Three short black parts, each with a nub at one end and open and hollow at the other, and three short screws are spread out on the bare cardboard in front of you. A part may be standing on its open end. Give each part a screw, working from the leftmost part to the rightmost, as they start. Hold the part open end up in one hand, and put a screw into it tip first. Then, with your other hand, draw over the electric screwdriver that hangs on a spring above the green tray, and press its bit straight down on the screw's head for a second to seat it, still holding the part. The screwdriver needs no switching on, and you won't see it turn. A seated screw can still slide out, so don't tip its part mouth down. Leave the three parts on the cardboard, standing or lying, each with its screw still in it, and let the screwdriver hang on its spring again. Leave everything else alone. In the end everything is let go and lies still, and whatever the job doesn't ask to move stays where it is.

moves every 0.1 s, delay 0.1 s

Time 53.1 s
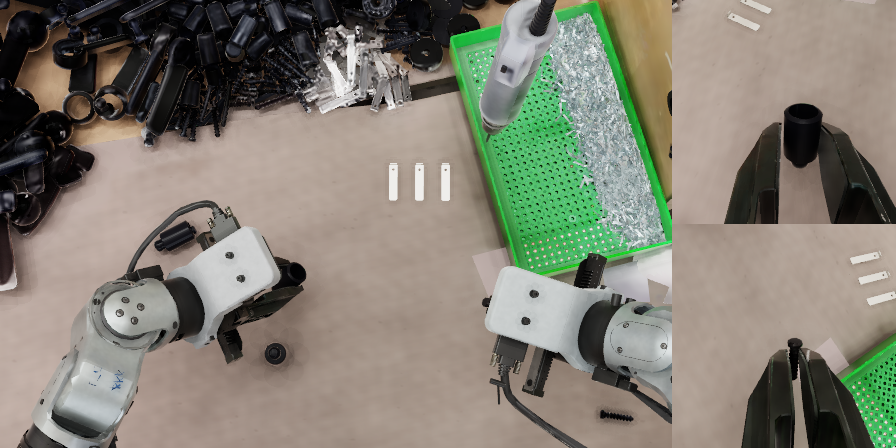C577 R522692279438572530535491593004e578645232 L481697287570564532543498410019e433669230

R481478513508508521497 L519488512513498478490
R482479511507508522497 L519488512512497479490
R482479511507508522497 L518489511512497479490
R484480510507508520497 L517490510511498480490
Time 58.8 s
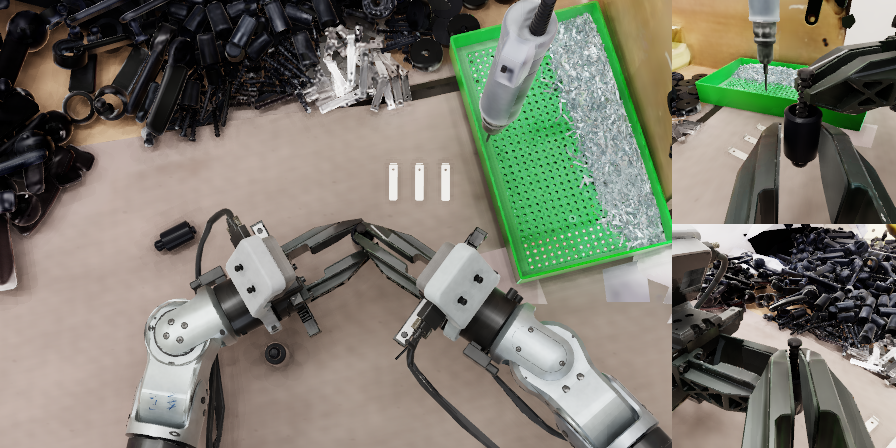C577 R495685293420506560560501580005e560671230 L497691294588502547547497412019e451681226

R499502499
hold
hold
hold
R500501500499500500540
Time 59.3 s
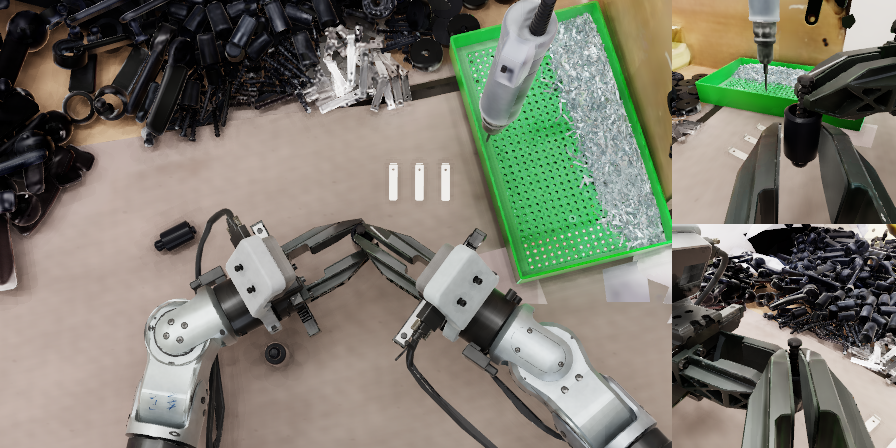C577 R495685293420505560560501580005e559671229 L497691294588502547547497412019e451681226

R501501499499500500540
R502501499499500500540
R502500498500500500540
R510493494499503499531
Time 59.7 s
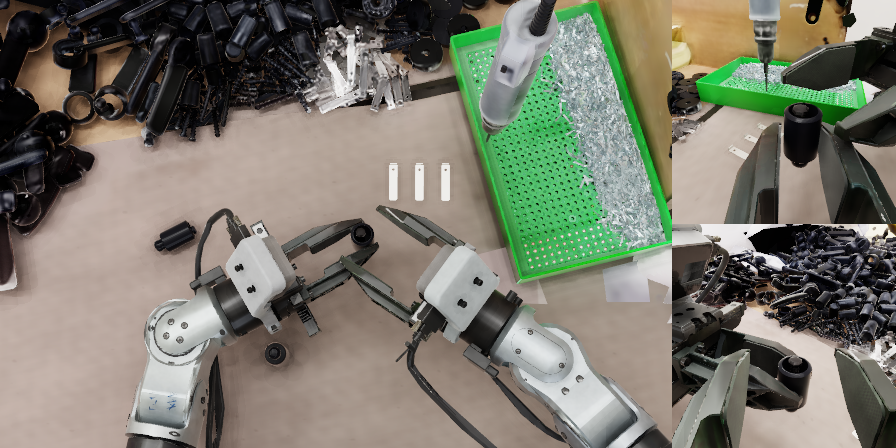C577 R495686293420506560560501580054e560671229 L497691294588502547547497412019e451681226

R517487489497506497517
R528481495496509496505
R532477502495510496500
R525483506496508498500
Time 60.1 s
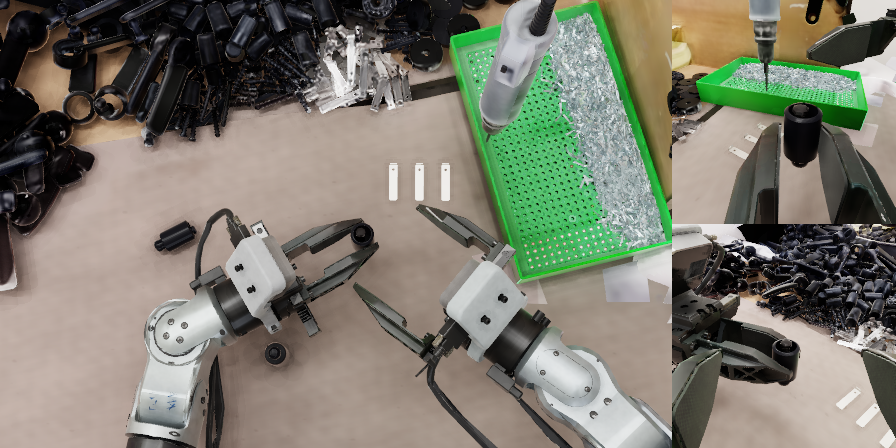C577 R503683290424513564565501576078e566668225 L497691294588502547547497412019e451681226

R525486512496508498500
R528489519496509498500
R534490523496509496500
R534487525497509497500
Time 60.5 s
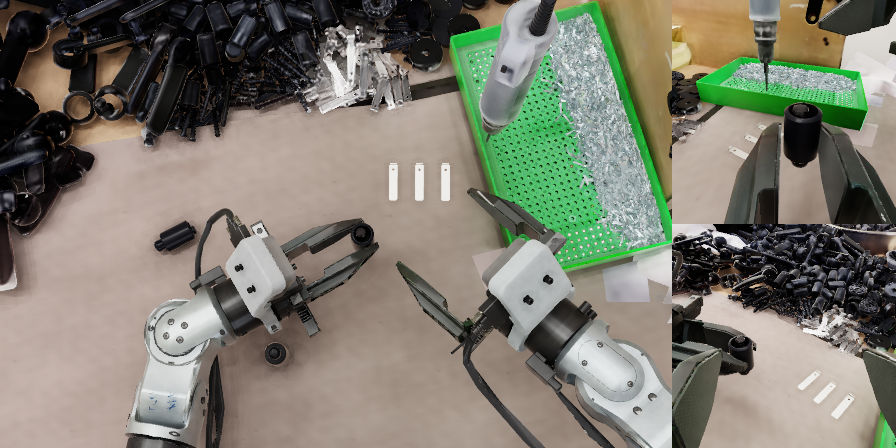C577 R512680294431520570572502570078e571663224 L497691294588502547547497412019e451681226

R536487526497509497500e506490505
R535489525497510497500e505491505
R533489529497510496500
R532490533496510496500
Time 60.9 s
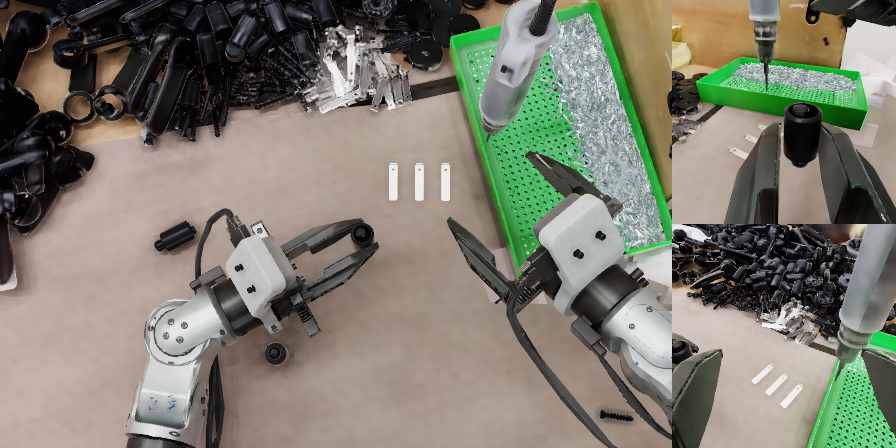C577 R523677301439526575578502562078e573659226 L497691294588502547547497412019e451681226

R526493529497508497500
R513499526498506498500
R502502525499504499500
R496503524
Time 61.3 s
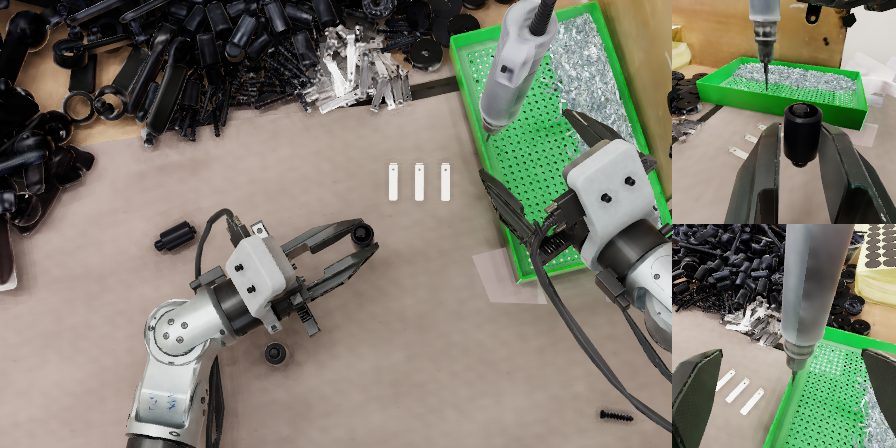C577 R528676310445530578582502557078e573657232 L497691294588502547547497412019e451681226

R500504516
R500503513
R499500512
R497499513
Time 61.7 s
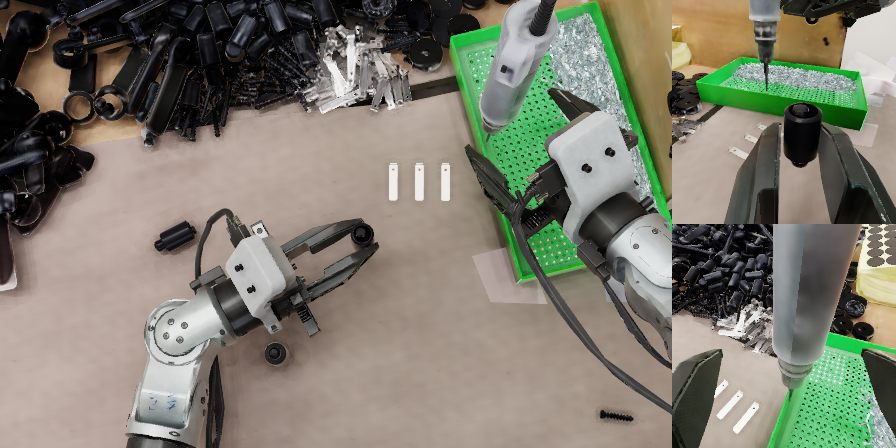C577 R526678315446532578583503556078e569658237 L497691294588502547547497412019e451681226

R499498511
R499497511
R499496510
R499495510
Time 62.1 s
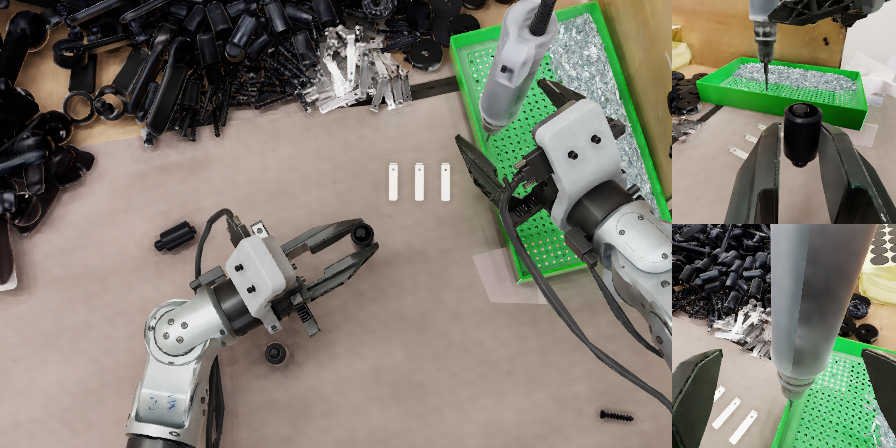C577 R524680318447532578583503556078e567659239 L497691294588502547547497412019e451681226

R499495510
R500495509
R501494506
R502493505
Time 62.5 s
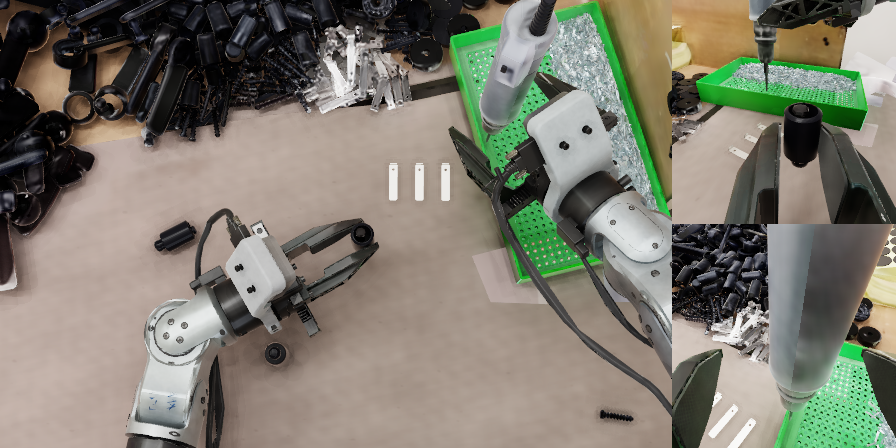C577 R524681319447533578583503556078e565659241 L497691294588502547547497412019e451681226

R501492504
R501492504
R502492504
R502493504
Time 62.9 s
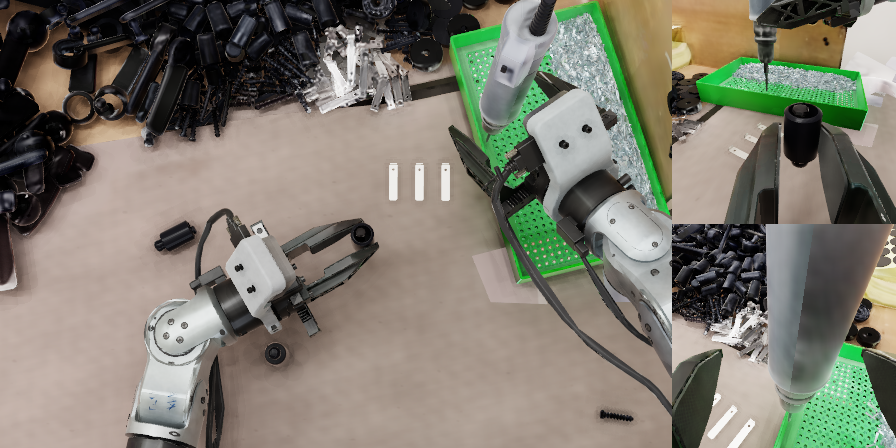C577 R523681320447532578583502556078e565659241 L497691294588502547547497412019e451681226

R502495503
R502497502
R501499501
hold
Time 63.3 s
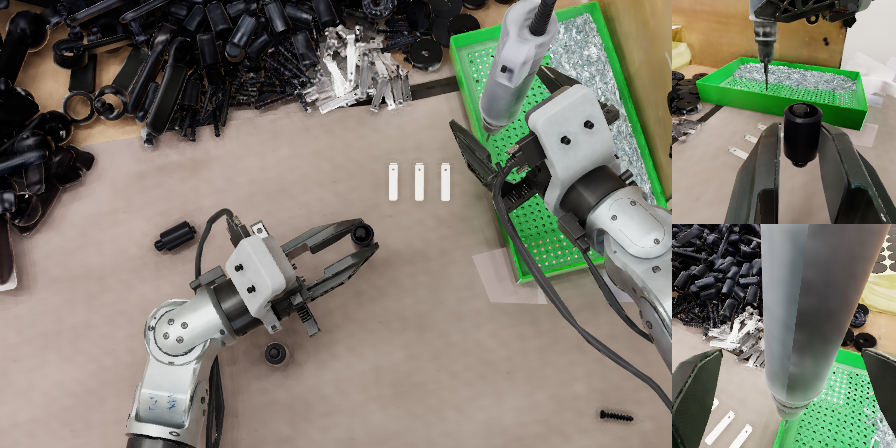C577 R524679320447531579583502555078e565659241 L497691294588502547547497412019e451681226

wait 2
R500500501500500500460
R501500501500500500460
R500500501500500500460
R499500500500500500460
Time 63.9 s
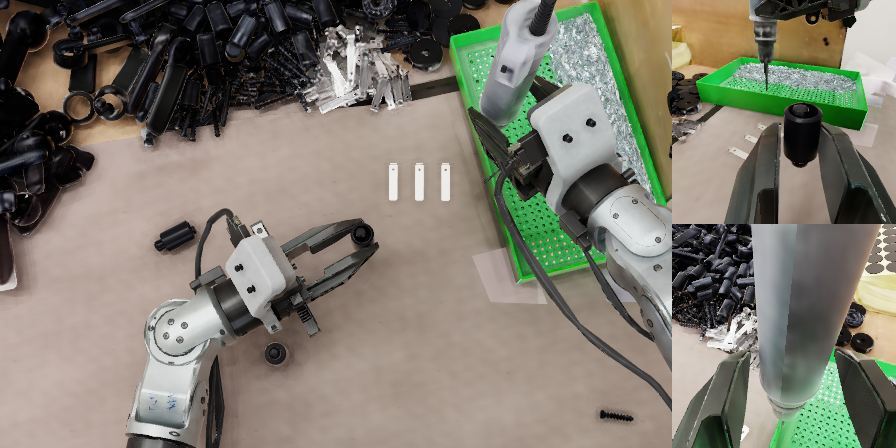C577 R524679321447531579584501555042e565659241 L497691295588502547547497412019e451681226

R500500500500500500463
R499500500500500500463
R496483498500500500463
R494467496
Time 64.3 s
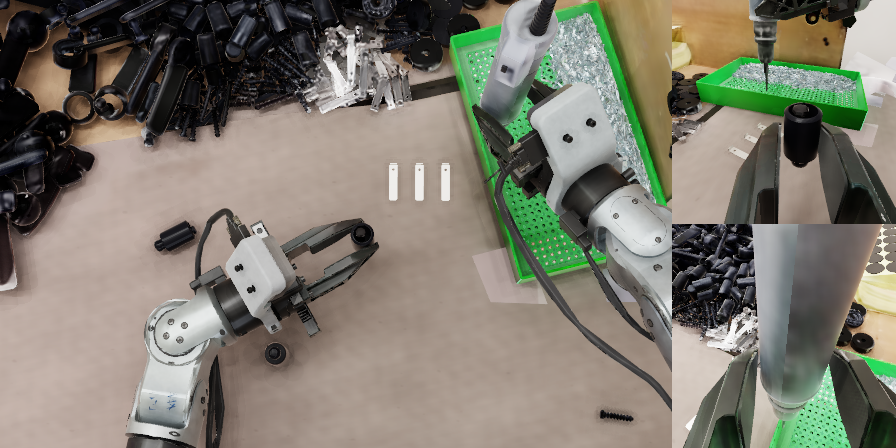C577 R524679321448532579584501555038e566658241 L497691295588502547547497412019e451681226

R490452493
R486440494504498503490
R477445487504495503490
R471455479503493503490
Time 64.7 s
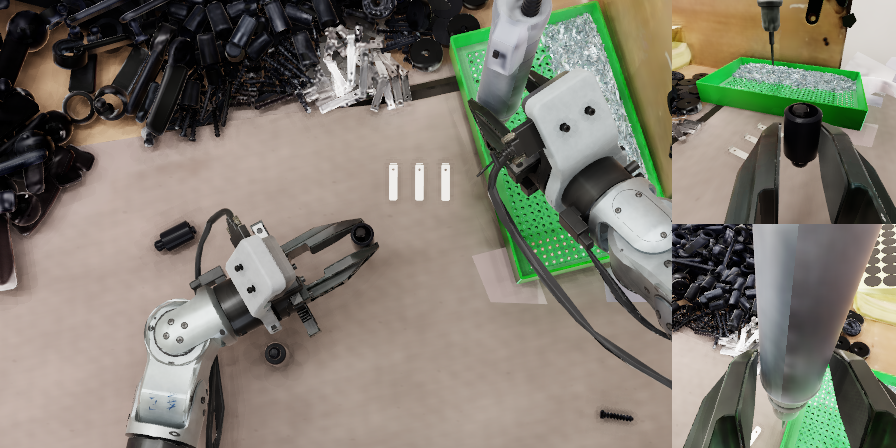C577 R522668318448535578583500555038e568654243 L497691295588502547547497412019e451681226

R465471473503490503490
R465480472503489503490
R470486478503491502490
R470489477502491502490
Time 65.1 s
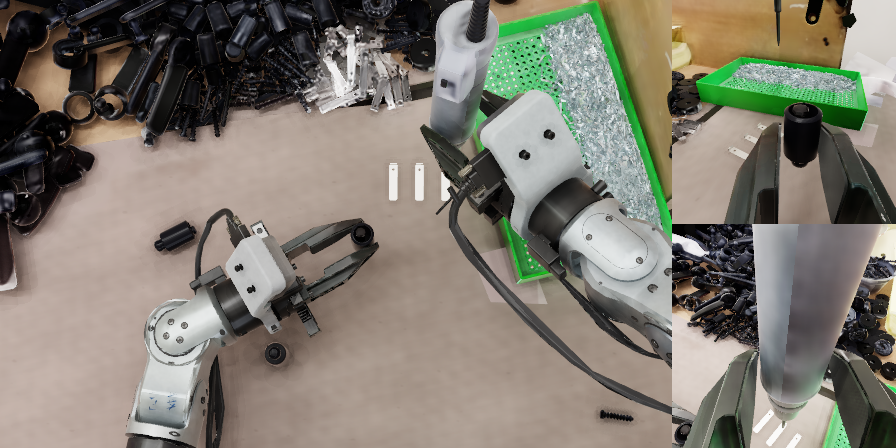C577 R511660310440534572577501564038e568652244 L497691295588502547547497412019e451681226

R470492476502490502490e491508504
R469492476502490502490e491508504
R474492480502492502490
R482494486503495501490
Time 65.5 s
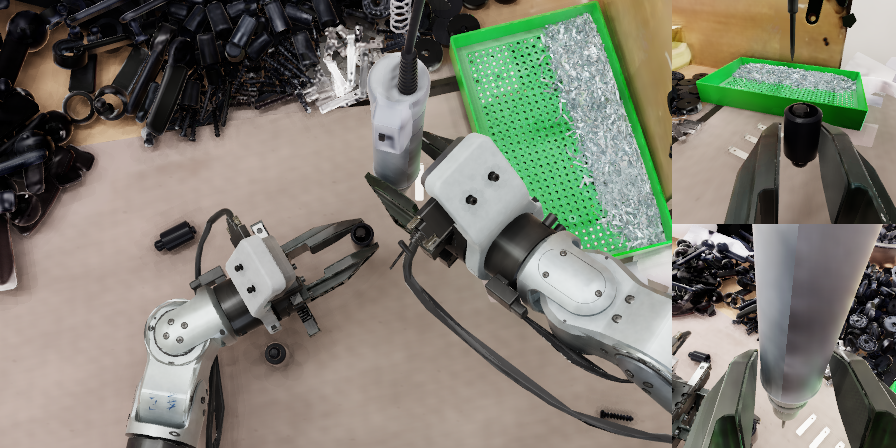C577 R501660302432534565569501572038e565655245 L497691295588502547547497412019e451681226

R483495487502495502490
R484495488501495502490
R487495491501496502490
R489495493501496502490
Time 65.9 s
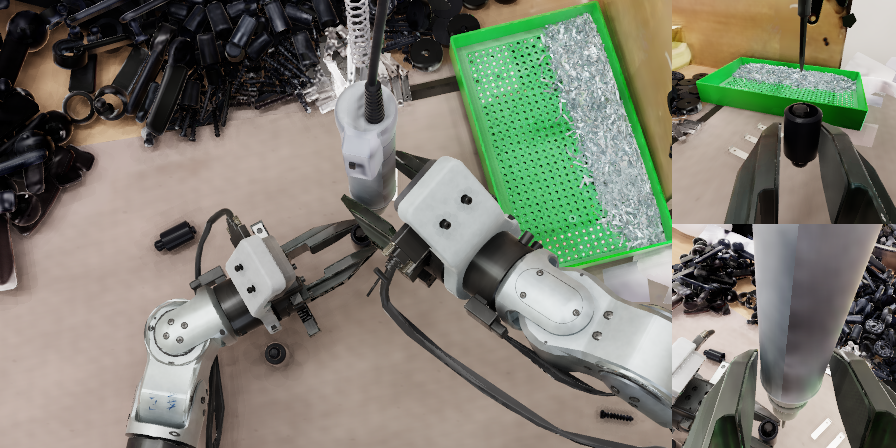C577 R497660298429533562566500575038e564655246 L497691295588502547547497412019e451681226

R491495495502497502490
R493497497502498502490
R495499498502499503490
R497500500502500503490
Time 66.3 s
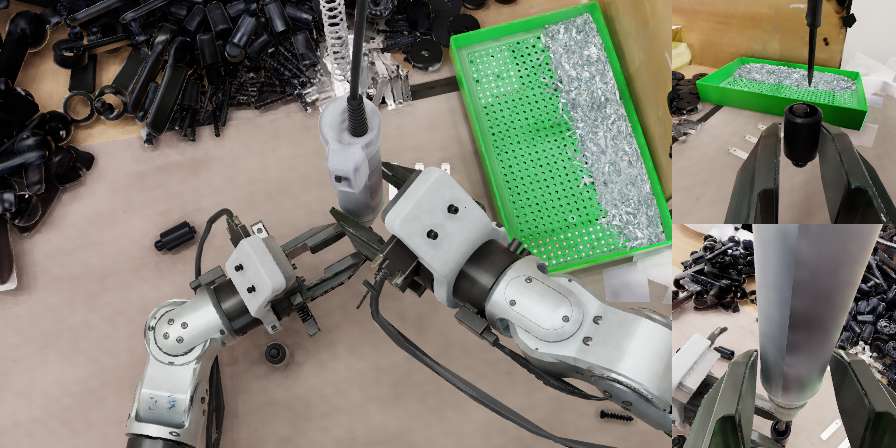C577 R495661296427534560564501577038e564656246 L497691295588502547547497412019e451681226

R497500500502499503490
R496497499501499502490
R497496500
R498495500
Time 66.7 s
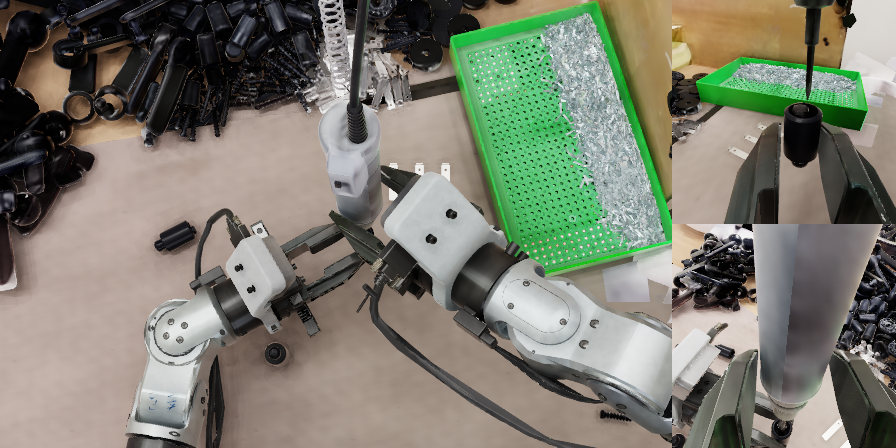C577 R495662296427534560564500577038e564657245 L497691295588502547547497412019e451681226

R497495500
R497495500502500503490
R497494500502500503490
R498494500
R498496500
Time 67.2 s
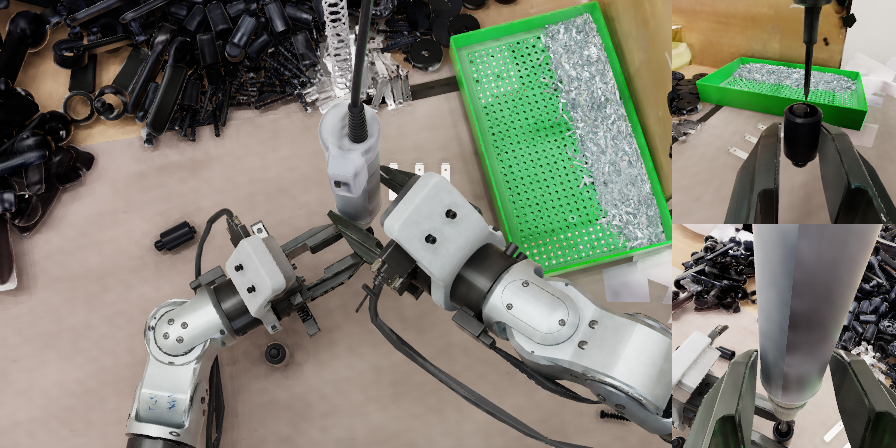C577 R494662296427532560564501577038e563657245 L497691295588502547547497412019e451681226

R499498500
hold
hold
hold
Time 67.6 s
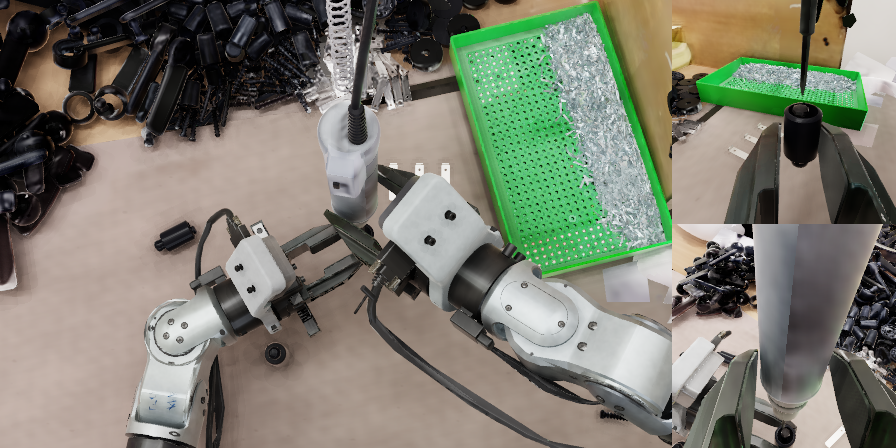C577 R494661296426531560563501577038e563657245 L497691295588502547547497412019e451681226

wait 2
R501503500
R502504500
R501505500
R501504499
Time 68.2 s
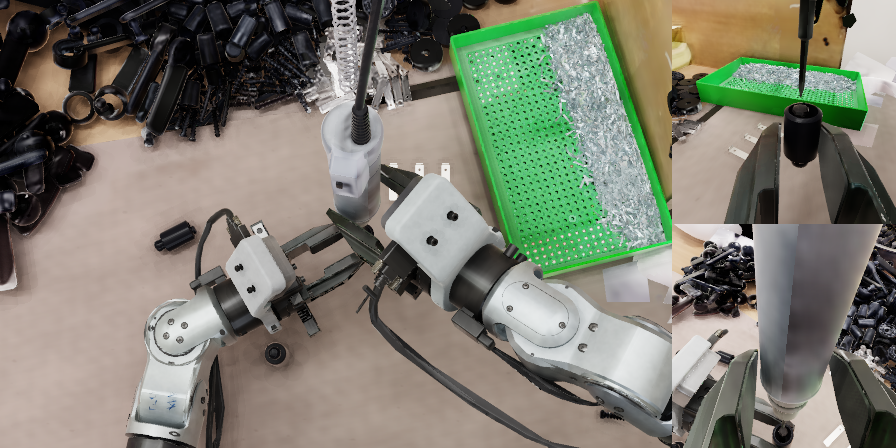C577 R494661296427531561564501577038e563658244 L497691295588502547547497412019e451681226

R500503499
R500503500
R500503500
R500503500
